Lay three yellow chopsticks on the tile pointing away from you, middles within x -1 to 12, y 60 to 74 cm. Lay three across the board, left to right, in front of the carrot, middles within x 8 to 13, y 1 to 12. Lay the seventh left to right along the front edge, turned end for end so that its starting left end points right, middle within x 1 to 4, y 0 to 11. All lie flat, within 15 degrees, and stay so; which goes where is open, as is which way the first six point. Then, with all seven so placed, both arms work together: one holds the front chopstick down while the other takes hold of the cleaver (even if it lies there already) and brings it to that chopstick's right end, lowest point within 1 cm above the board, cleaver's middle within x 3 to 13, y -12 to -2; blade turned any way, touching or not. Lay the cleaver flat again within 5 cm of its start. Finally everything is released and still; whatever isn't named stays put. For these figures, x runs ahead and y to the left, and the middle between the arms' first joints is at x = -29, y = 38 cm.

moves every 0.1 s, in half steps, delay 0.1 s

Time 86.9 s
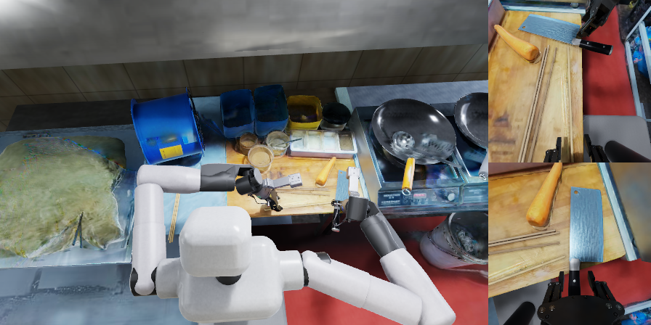C560 R593781364509592539597501476040e608705263 L531783366547588506512500401039e423705355

hold
hold
hold
hold
hold
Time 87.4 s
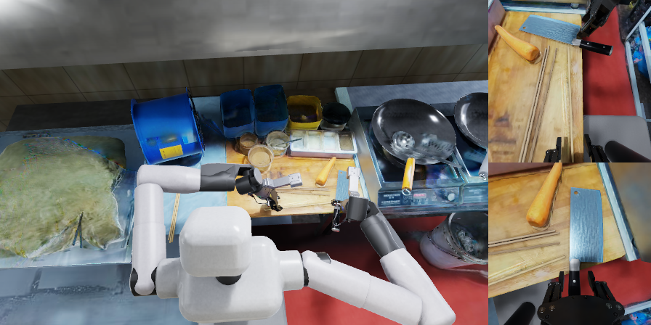C560 R593781364509592539597501476040e608705263 L531782367547588506512500401039e423705355

hold
hold
hold
hold
hold
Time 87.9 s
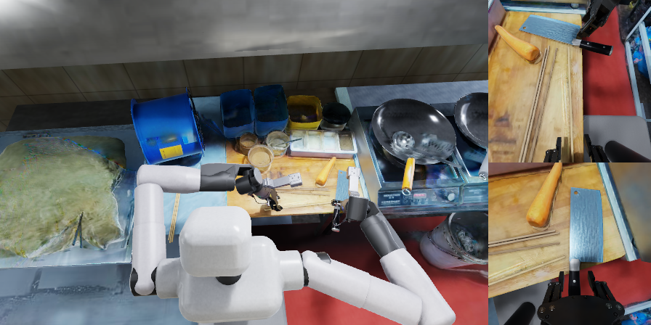C560 R593781364509592539597501476040e608705263 L531782367547588506512500401039e423705355

done
